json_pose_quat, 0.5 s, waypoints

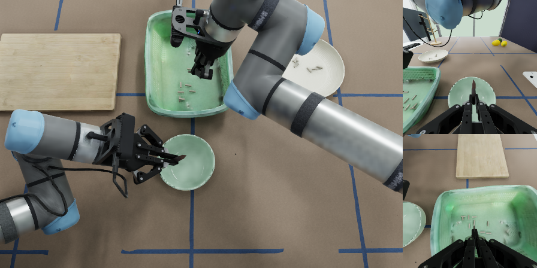R 619 -18 90, 1 28 -96, 100 -1 0, 4. L 393 39 79, -2 -82 -58, -100 2 0, 11. Camera 189 -18 796, 35 -1 -94, -1 -100 1
{"right": {"position": [0.619, -0.018, 0.090], "rotation": [0.100, -0.703, -0.696, -0.103], "gripper": 0.004}, "left": {"position": [0.393, 0.039, 0.079], "rotation": [0.330, 0.623, -0.632, 0.322], "gripper": 0.011}}

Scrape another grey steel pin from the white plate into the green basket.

{"right": {"position": [0.653, -0.017, 0.073], "rotation": [0.075, -0.708, -0.698, -0.076], "gripper": 0.000}, "left": {"position": [0.393, 0.038, 0.079], "gripper": 0.000}}
